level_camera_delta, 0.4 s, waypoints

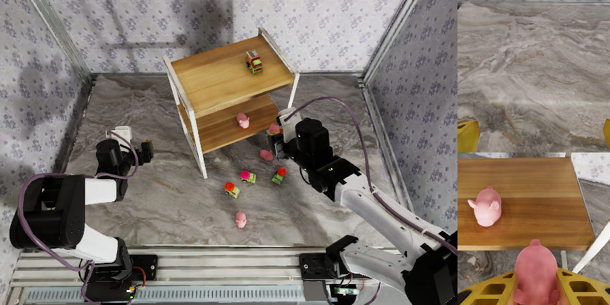R 134 654 441, -36 48 80, 91 -1 42, 21. L -328 783 490, -3 45 89, 100 -2 4, 93. Camera 852, 0 86 50, 100 1 0

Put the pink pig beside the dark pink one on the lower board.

R475503544501505501496 L500500500
